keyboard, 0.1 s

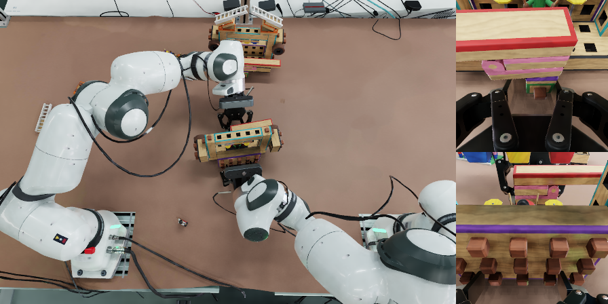R 35 1018 299, -11 63 77, 99 0 14, 88. L 27 1023 427, 6 68 -73, -99 -3 -11, 51. Camera 1044, -1 95 33, 100 1 0

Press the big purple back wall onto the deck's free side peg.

-
